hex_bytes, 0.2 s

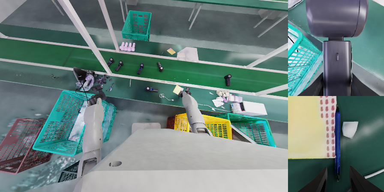R 480 944 342, 21 92 32, 83 0 -56, 30. L -411 761 275, -23 81 54, 91 -1 41, 31. Base. Camera 998, 1 94 33, 100 -1 0

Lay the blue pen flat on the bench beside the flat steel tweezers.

7ED8188397ED7DD810A9F800800800800800800FFF800800800
